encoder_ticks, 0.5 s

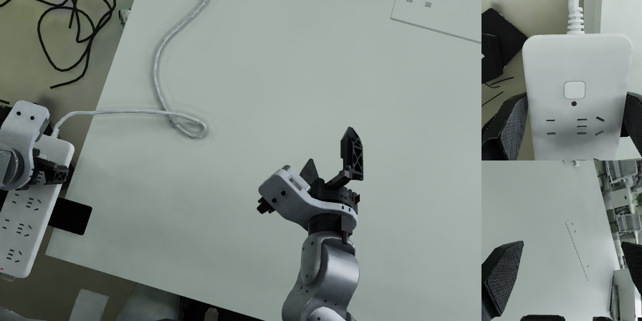R joints -23 -24 46 -39 -58 69 33, 316 -72 180, 90 16 -41, 44 -37 82, 81. L joints -14 73 -14 10 -66 67 -9, 204 327 47, 17 -4 -98, -2 -100 4, 69. Camera 140 -5 915, 18 5 -98, 29 -96 0
1785,1771,2573,1610,1388,2839,2419,81,1885,2878,1894,2165,1295,2810,1944,69

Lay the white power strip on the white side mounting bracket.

1785,1771,2573,1610,1388,2839,2419,82,1898,2886,1896,2183,1304,2803,1947,28
